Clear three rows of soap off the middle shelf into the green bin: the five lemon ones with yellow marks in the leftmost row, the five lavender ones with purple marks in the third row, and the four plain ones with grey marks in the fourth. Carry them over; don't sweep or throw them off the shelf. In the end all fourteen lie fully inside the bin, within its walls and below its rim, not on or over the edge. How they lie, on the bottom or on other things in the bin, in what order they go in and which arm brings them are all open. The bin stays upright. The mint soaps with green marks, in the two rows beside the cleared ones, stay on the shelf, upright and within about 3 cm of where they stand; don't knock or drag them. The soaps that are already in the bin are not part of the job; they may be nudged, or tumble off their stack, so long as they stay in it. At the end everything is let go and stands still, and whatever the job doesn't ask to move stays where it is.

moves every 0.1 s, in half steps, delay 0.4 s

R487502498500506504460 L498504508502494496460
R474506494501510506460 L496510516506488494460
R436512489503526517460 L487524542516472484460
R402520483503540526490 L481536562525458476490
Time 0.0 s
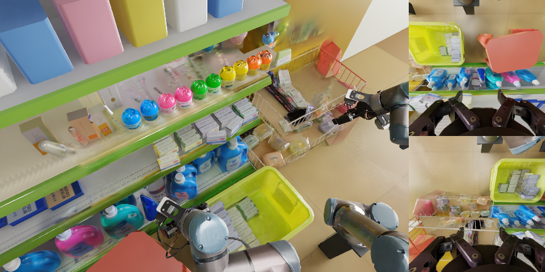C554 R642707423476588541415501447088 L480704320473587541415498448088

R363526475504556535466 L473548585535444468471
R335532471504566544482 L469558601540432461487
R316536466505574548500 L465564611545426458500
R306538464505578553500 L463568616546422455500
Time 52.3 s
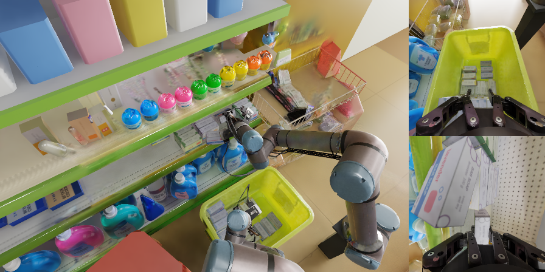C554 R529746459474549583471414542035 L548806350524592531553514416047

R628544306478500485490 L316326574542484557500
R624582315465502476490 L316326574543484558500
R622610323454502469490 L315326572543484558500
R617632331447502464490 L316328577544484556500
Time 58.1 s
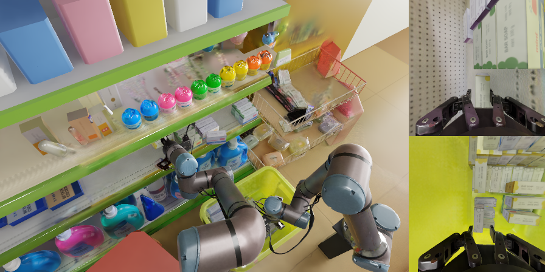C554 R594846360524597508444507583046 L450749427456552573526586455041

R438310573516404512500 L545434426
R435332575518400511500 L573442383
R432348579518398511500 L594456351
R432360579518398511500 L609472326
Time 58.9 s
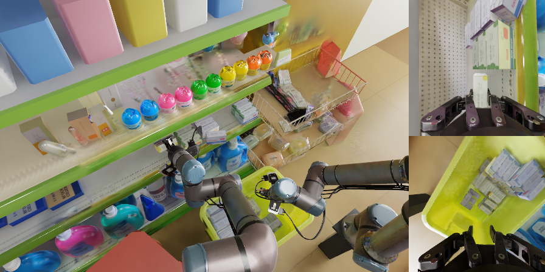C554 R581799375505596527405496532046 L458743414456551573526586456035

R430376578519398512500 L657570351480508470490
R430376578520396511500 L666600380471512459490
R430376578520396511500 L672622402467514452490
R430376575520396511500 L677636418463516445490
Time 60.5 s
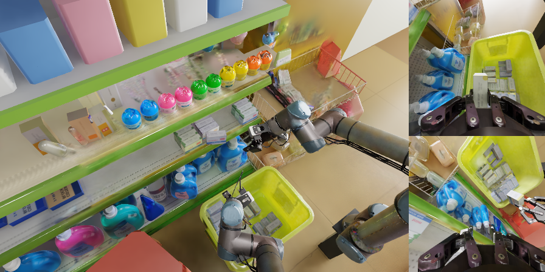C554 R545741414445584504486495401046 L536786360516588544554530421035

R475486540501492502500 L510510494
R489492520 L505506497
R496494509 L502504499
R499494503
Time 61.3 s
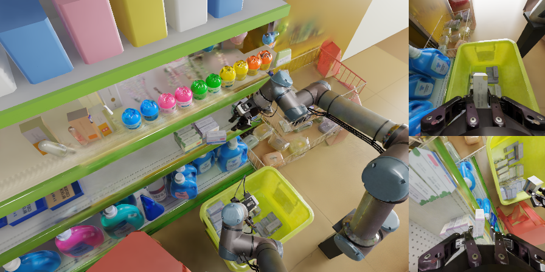C554 R532732433443582492512499401046 L547794356529589536554515417035

R501496497
hold
hold
hold
hold
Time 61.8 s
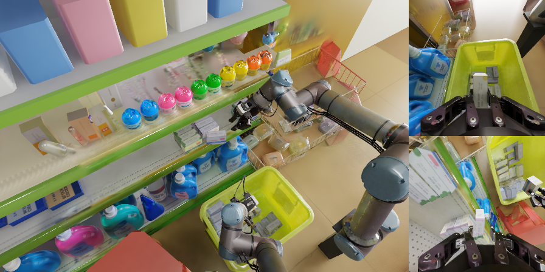C554 R532732433443582492512499401046 L547794356529589535554515417035

hold
hold
R477536497500500500512 L508514498
R453568495500498500512 L516528495498500497490
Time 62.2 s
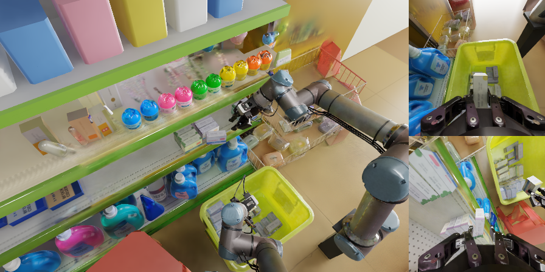C554 R532731433443582492512499401046 L547794356529589535554515417035

R439592494500498500512 L532572488494502494490
R430604492500498500512 L547614482489502493490
R436594493500500500507 L559658478482502497490
R445582493 L564690475477502500490
R459562496 L555714475471500514490
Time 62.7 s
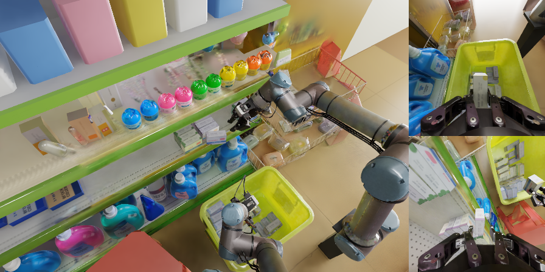C554 R530735433443582493512499401049 L548795356529589535554515417035

R470544496 L544728477467500526490
R483528498499500498460 L529736483462500543490
R491516501499500498460 L515740487459500554490
R498506501499500498460 L506738490460500555490
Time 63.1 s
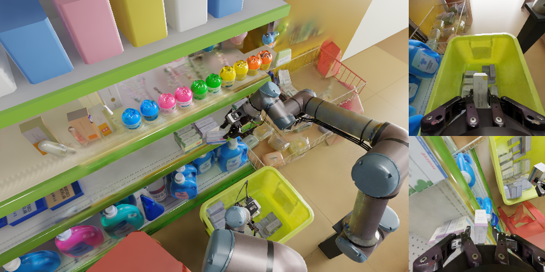C554 R522746432443582492512500401058 L554812354531590529554509416035

R501498502 L499736491464500553490
R504484502500500500460 L498676492475500540490
R505470501500500500465 L497620495483500526490
R522444482500498500466 L497568495492500514490
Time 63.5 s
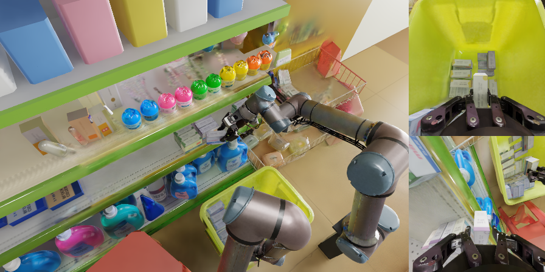C554 R519750431443582492512499401054 L558840353517597515553504415035

R536420463500498500466 L498536497495500507490
R564440419502498499466 L500518496498500504514
R587466383 L501508497498500501512
R607516362503494494490 L501488497502500496512
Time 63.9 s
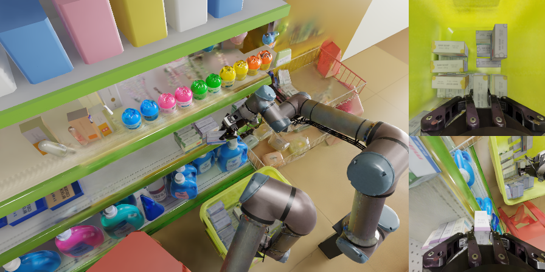C554 R520749431443582492512499401034 L558862352499600503553503415035

R621554354504490491490 L500468500506500490512
R628592361507482484490 L500418500515500478511
R632618373509478479490 L501370502522500466500
R632634382509474476490 L493322500529500458500
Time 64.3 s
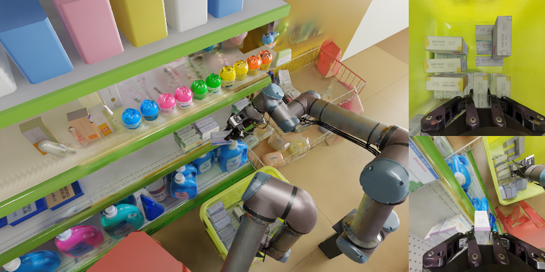C554 R526742423444582492513499401034 L558865352497600502553503415035

R632644389510472473490 L485288497533500453500
R634648392509470472490 L462270490532500456500
R633650395509470472490 L443262482532500463500
R633650395509470472490 L414268471525500476500
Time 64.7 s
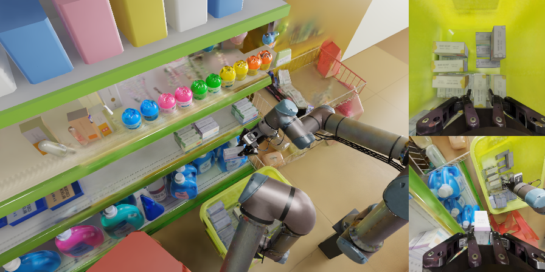C554 R541751406449586491519501402034 L558858352504600507553503415046

R633650395509470472490 L390278462521498488500
R626642402510472473490 L362296453515498505500
R620634407508474474490 L342312446508496518500
R596608426509478479490 L324326440503496529500
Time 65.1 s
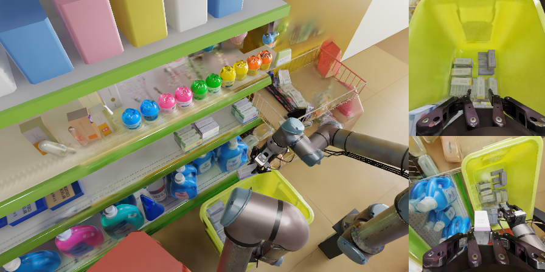C554 R557769393460591489530502405034 L555832352522596519554505416046

R575584442506484483490 L312336435499496538500
R548554463504488491490 L305342435495496542500
R529532478503494494490 L301344433494496545500
R515516489 L310354435494496545500
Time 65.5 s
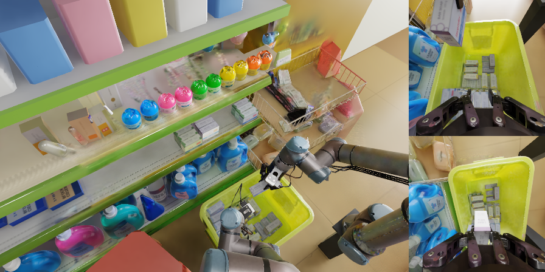C554 R572786381472595489542501409034 L540807347522594525554510417046

R507506496 L318360437495496542500
R503502498 L352386447495496535500
L385410458497496527500
L425440470498498517500
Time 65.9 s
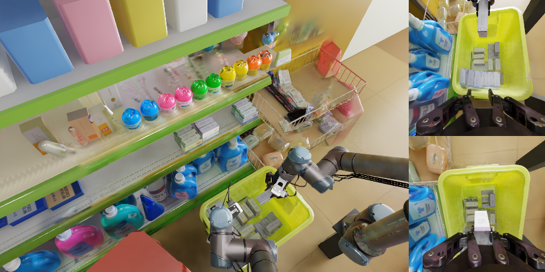C554 R579794376478597489546501411034 L517788340505597524554518417046

L455464482499498510500
L475480489
L487488494
L494492497
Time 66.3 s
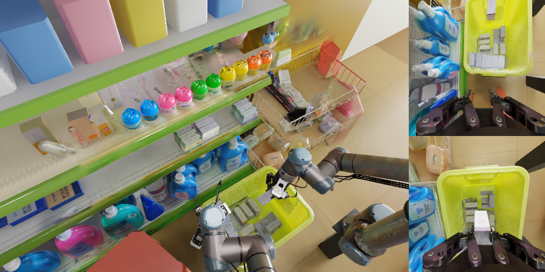C554 R580795375479597490547501412034 L498774334490597522552524418046

L498494497
L499496498
hold
hold
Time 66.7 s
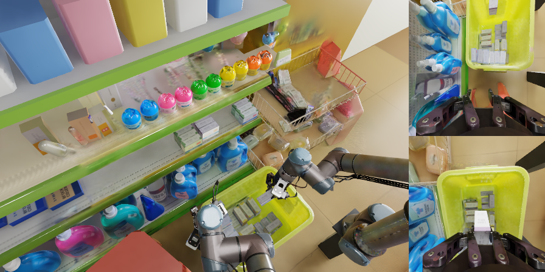C554 R580795375479597490547501412034 L494771333486597521551525418046

hold
hold
hold
R502514496500498500490
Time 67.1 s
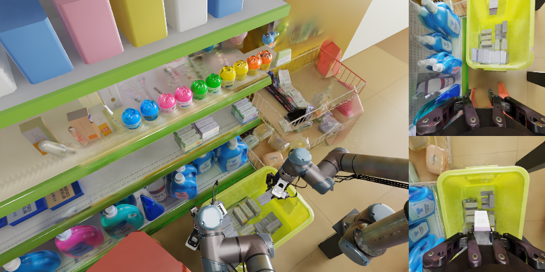C554 R580795375479597490547501412034 L493770333486597521551525418046

R507526492499498498490
R515566482498494497490
R524602470496492493490
R529644462495490491490
R533676458497490490490
R531698461497490490490
R528712465498492492490
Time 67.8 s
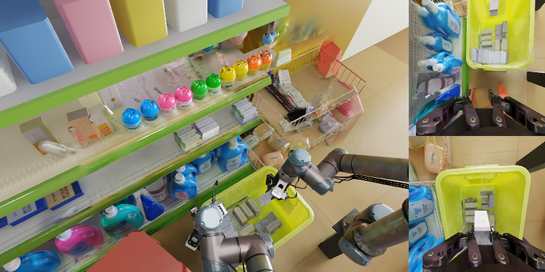C554 R581798374479597489548500412034 L493770333486597521551525418046

R522716474497494495490
R517720481
R511714487
R508708491
